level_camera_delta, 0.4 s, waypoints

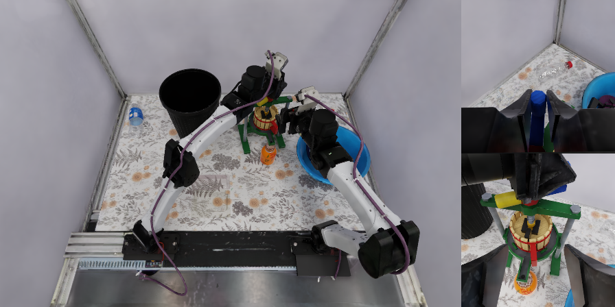R 185 651 546, -34 16 93, 94 -1 35, 69. L 183 639 683, 72 10 69, 69 -1 -72, 18. Camera 961, -1 86 51, 100 1 0

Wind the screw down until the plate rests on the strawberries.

R500500500500500500501 L491501509501496501482
